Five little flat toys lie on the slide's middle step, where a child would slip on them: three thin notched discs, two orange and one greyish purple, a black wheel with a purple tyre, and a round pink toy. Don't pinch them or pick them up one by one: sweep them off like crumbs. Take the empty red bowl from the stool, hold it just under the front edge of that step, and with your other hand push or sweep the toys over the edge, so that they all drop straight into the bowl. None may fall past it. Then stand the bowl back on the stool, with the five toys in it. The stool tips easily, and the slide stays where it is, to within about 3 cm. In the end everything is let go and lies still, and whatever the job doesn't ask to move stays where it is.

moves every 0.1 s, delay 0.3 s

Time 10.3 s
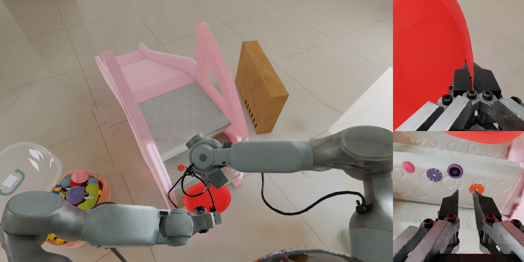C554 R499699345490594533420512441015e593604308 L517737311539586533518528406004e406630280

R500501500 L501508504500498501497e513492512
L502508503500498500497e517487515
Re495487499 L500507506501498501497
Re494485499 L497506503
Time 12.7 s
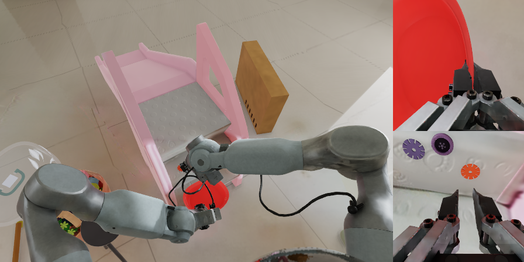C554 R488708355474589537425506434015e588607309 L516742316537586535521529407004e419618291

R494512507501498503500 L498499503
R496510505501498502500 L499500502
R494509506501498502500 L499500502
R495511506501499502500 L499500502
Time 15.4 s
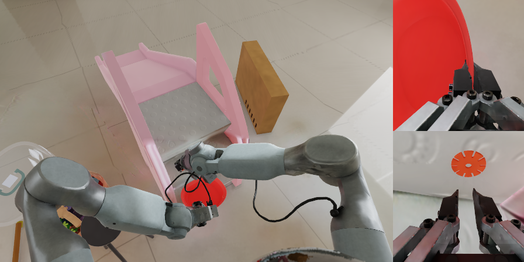C554 R477723364461583540431502428015e584619310 L514742318537586535521529407004e421614292

R501503501
R501502499
R501502499
R501502499
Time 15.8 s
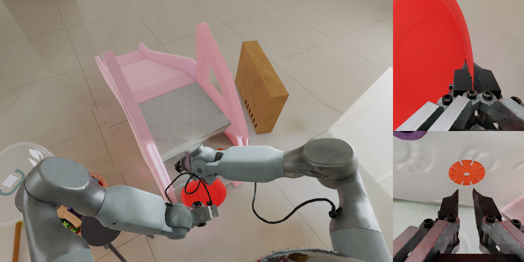C554 R478724365461582541431502428015e585621310 L514742318537586535521529407004e421614292

R501502499
R501502499
R501502499
R501502499
R501502499
R501502499
R501502499
R501502499
R501502499
R505502495497500500500
R508502491494500500500
R512502488494499498500
R513502487496499497500
R512502486496499496500
R512502486496500496500
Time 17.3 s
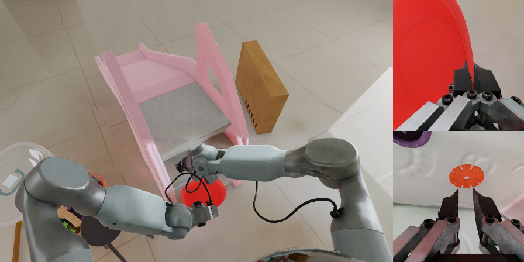C554 R480724363461584537430499428015e586620310 L514742318537586535521529407004e421614292

R513502485497500496500
R514502485497499496500
R513502485496499496500
R513502486496499496500
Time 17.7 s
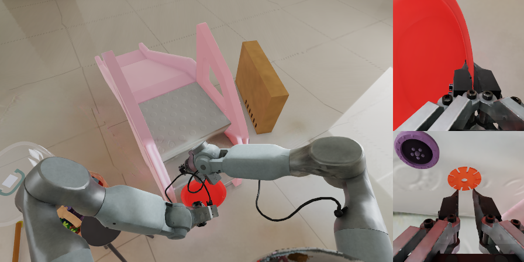C554 R484724359465587533430499429015e588618309 L514742318537586535521529407004e421614292

R513502485496499496500
R514502485496499496500e501485500
R513502486497499496500e499483500
R513502487497499496500
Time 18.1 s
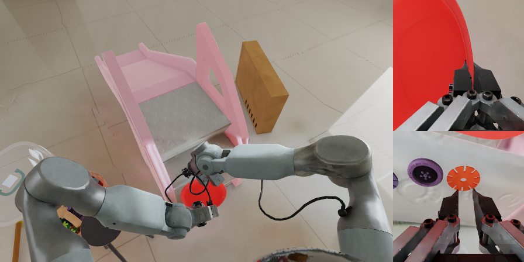C554 R489724354469591528430498428015e590615309 L514742318537586535521529407004e421614292

R512502485497499496500
R513502485496499496500
R510489488497499497500e502479498
R507476492e503471497
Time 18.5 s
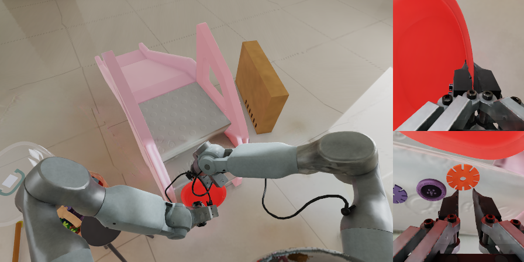C554 R493724350472593525430499428015e590611309 L514742318537586535521529407004e421614292

R501477499
R498487502
R499496500
R499496501
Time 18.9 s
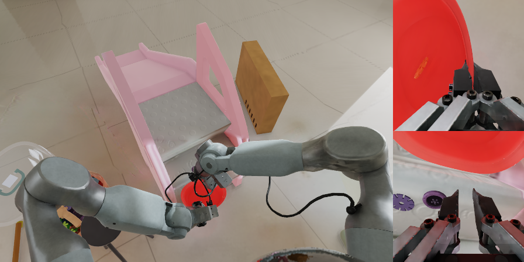C554 R496720347475594522431498428015e591606308 L514742318537586535521529407004e421614292

R499496501
R499496501
R499498501
R499498501
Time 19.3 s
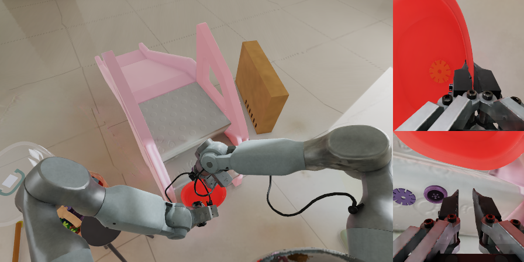C554 R496719347475594522431499428015e591605308 L514742318537586535521529407004e421614292

hold
hold
hold
hold
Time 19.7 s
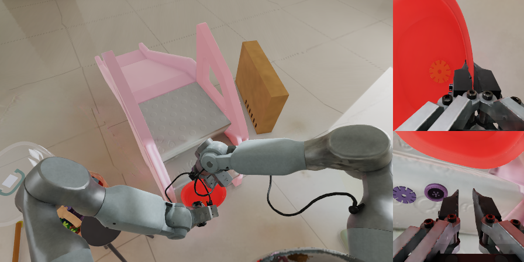C554 R496719347475594522431499428015e591604308 L514742318537586535521529407004e421614292

R500501515500507500500 L503500502
R500501530499513499500 L505500503
R500503536499515499500 L507500504
R500505534499514499500 L508500503
R500511526499512499500 L507501502
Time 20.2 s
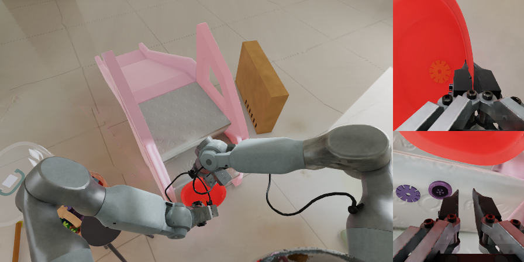C554 R496719354478595524423498436015e588606309 L515742319537586535521529407004e421614293

R499514520500510499500 L506500501
R500513510500506499500 L504500501
R500511502 L505500501
R504507494 L504500501e507497504
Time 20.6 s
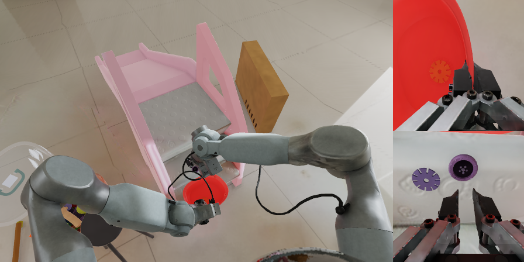C554 R495721363483595526414499448015e583608310 L516742320536586535521529407004e423614294

R507505488 L504500500e507497503
R508503483
R508501483
R508500483
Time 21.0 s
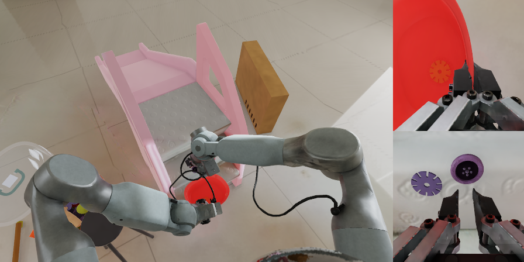C554 R497724362484595527413499450015e582610310 L518742320537586535521529407004e424614295

R509501483
R508501483 L501500500
R508501483
R505496489e511500497
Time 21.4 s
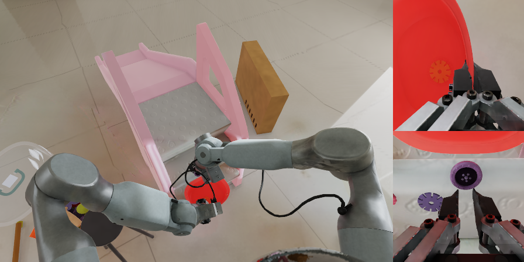C554 R501724355484595527413499450015e587609309 L518742320537586535521529407004e425613295

R502492494e508499498
R499491497
R500493497
R501492499
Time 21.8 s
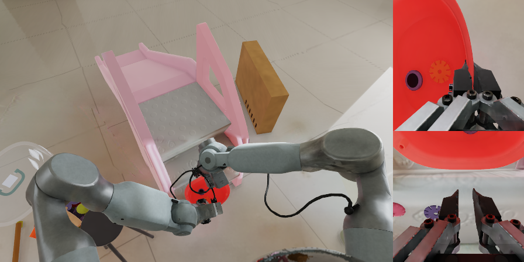C554 R502722352484595527413499450015e590608309 L518742320537586535521529407004e425613295

R501493499
R500493498
R500494498 Le504497502
R500496499 Le504497502
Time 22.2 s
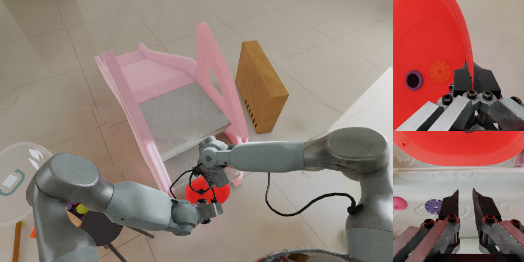C554 R502719352484595527413499450015e591607308 L518742320537586535521529407004e425613295

hold
hold
hold
R501501514 L504500503
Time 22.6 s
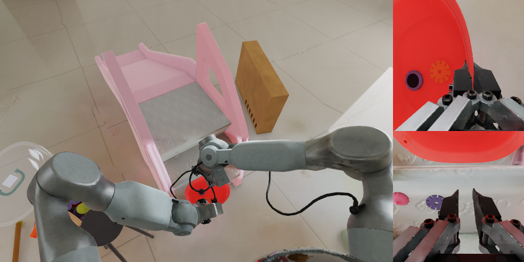C554 R502718351484595527413499450015e592606308 L518742320537586535521529407004e426613296

R501502529 L508500505
R501503534 L509500505
R501506533 L509500504
R501508535 L509500503
R501506526 L508500502
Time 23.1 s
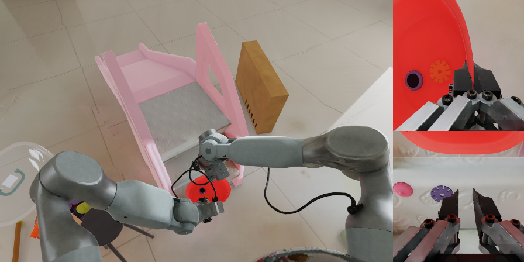C554 R503718360484595527414499450015e590607309 L520742322537586535521530407004e427613296

R502511520 L508500502
R500517518 L508501502
R501517511 L509500503
R502512504e492500501 L507500503
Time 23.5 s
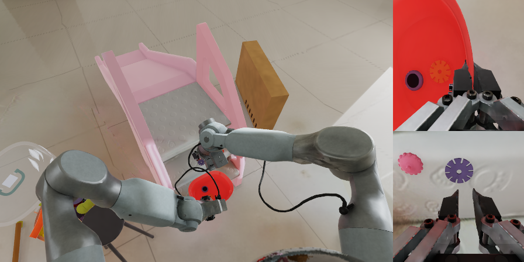C554 R502720370484595527414499450015e585610310 L522742323536586535521529407004e430614297

R503507494e499494500 L507500502
R506503490 L506500501
R507503485 L505500501
R508503484 L505500501
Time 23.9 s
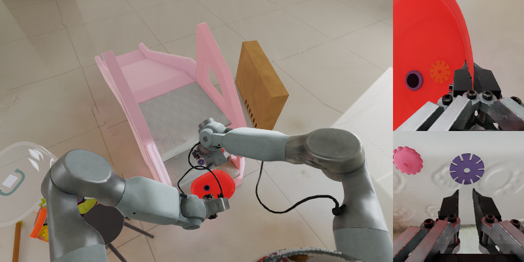C554 R503724373484595527413499450014e584611310 L525742325536586535521530407004e431614298

R508503483 L504500500
R508503483 L504501499
R508503483 L503501500
R508503483 L503500500
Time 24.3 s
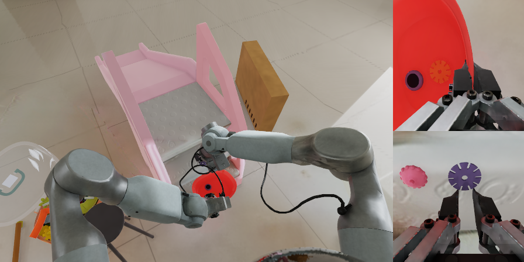C554 R506724368484595527413499450014e587609309 L526742326537586535521530407004e432614299

R508503483
R507503484e507492497 L502500499
R507503484e507492497 L502500499
R508503483
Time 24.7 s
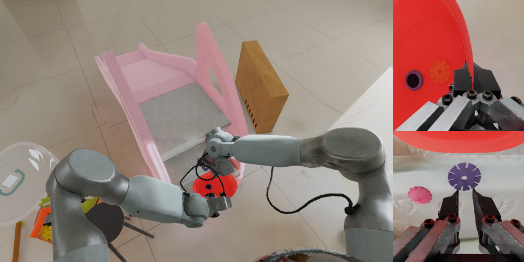C554 R509724362484595527413499450014e592607308 L527742326537586535521529407004e433615299

R506498488
R503494493
R500490499
R500491499
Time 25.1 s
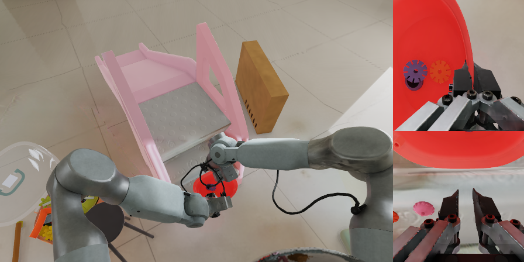C554 R512725357484595526413499450014e594605307 L527742326537586535521529407004e433615299

R500492499
R501493499
R501493499e499489499
R500494499e498488499
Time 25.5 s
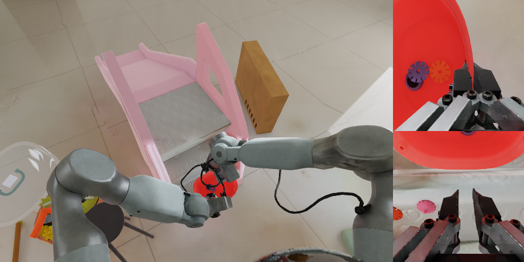C554 R512721357484595526413499450014e595603307 L527742326537586535521529407004e433615299

R499496500
hold
hold
hold
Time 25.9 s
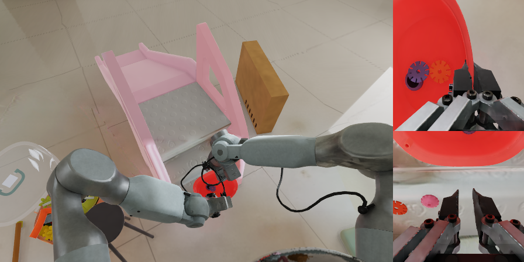C554 R512718357484595527413500450014e595600306 L527742326537586535521529407004e433615299

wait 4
R503500515 L505500503
R507499529 L511500506
R510498536 L513499507
R510502535 L511500507
R510505536 L510500506
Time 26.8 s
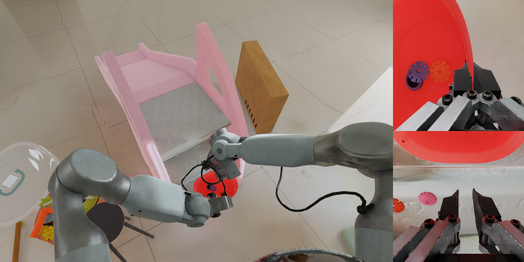C554 R512718361483595526414499449014e594600307 L529742327537586535521529407004e435615299

R511505534 L509500506
R508510521 L509500506
R503516509e489504503 L509500506
R501517500e490501503 L508499505
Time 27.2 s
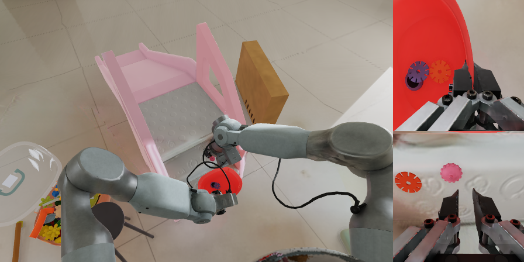C554 R515719375483595526414499449014e591603308 L534742329537586535521529407004e438616301

R503511500 L507499505
R507505495 L505500504
R509503488 L505500503
R511502483 L503500502
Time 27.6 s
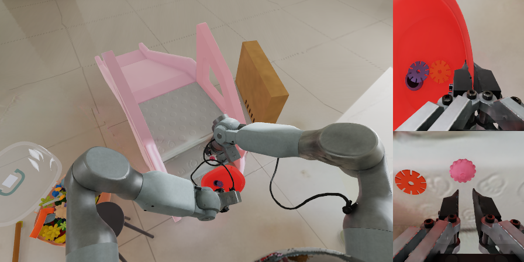C554 R515724376484595526414499450014e588604308 L537742331537586535521529407004e441616302

R510500484 L502500502
R510500484 L501500501
R510500483e509489495 L501500501
R511500483e509488495
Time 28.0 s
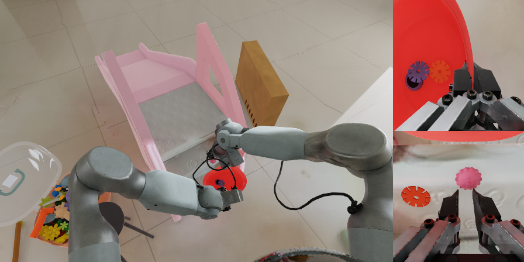C554 R519724370484595527413499450014e592602307 L538742332537586535521529407004e442617302

R510500484
R508501489 Le497504499
R504495495 Le497504499
R503490499
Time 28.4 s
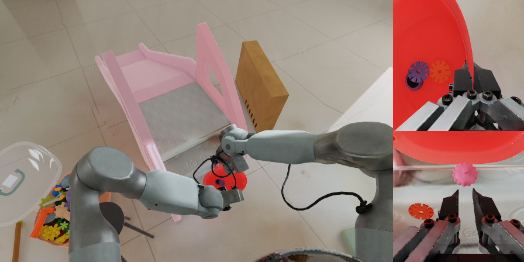C554 R522724365484595527413499450014e595599306 L539742332537586535521529407004e442617302

R502489501
R502492500e498488498
R502493499e497488498
R502492500
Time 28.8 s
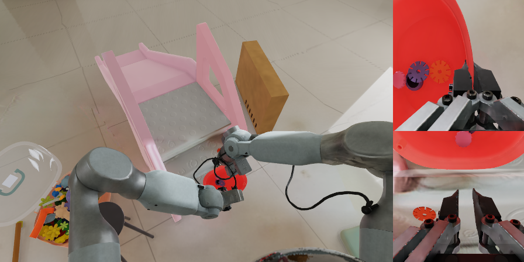C554 R523722363484595526413499450014e597597305 L539742332537586535521529407004e442618302

R501493499
R501494499
R502497499
R502498500
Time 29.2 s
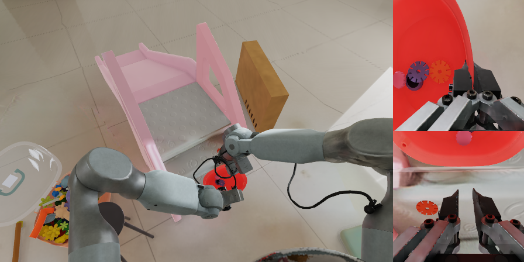C554 R523719363484595527413499450014e597594304 L539742332537586535521529407004e442618302

R502499501
hold
hold
hold
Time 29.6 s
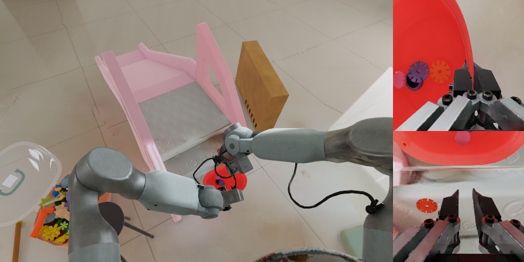C554 R523718363484595526413499450014e597593304 L539742332537586535521529407004e442618302

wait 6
R502501515501502501500 L502500501
R505502529502504501500 L504500502
R504502525501504501500 L504500502
R503503525501504501500 L504500501
R503505531502504501500 L504500501
R502504522502503501500 L504500501
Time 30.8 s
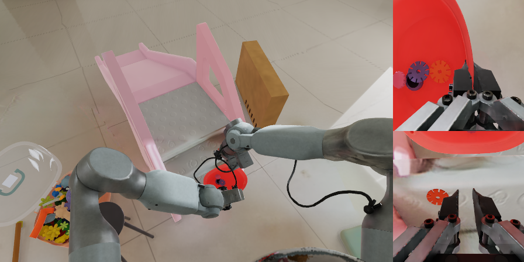C554 R525718371484594529411499454014e596595305 L539742333537586535521529407004e442618302

R502505520501503501500 L503500501
R501508524501504501500 L503500501
R503512524502504501500 L504500501
R501515518502503501500 L504500501
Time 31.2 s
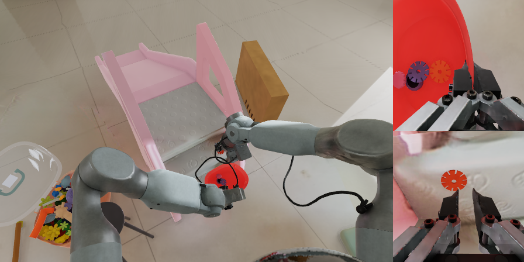C554 R526719381484594532409499458014e593599307 L540742334537586535521529407004e443618302

R500514508 L503501501
R498511501 L503500501
R500507492 L502500500
R502504486 L502500500
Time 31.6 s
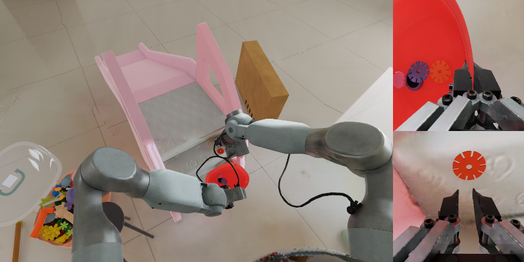C554 R527723389485593535407499462014e591603308 L542742334537586535521529407004e444618302

R504503481 L502500500
R505503480 L502500500
R504503480 L502500500
R504503480
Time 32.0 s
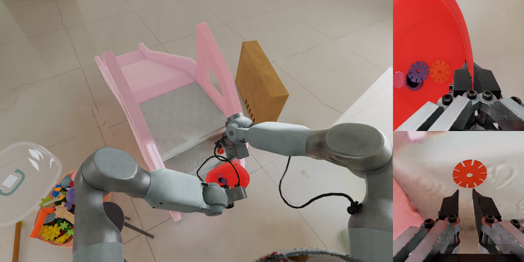C554 R528724385485592535407499462014e593603307 L542742335537586535521529407004e445619303

R505503479
R505503479
R505503479 L501500500
R504503480
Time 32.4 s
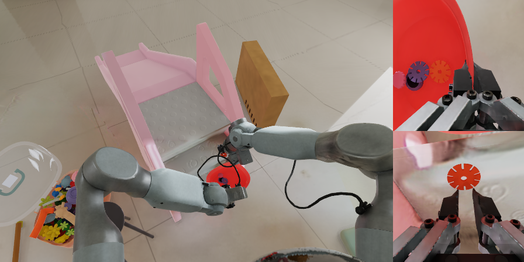C554 R530724380485592535407499462014e597601306 L542742335537586535521529407004e445619303

R505503480
R505503480
R503498486
R501493491
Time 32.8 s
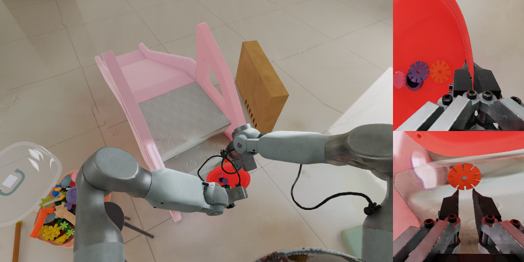C554 R533724373485592535407499462014e601599304 L543742335537586535521529407004e445619303

R499490496e507498496
R499492498e506499497
R498494497
R499495496
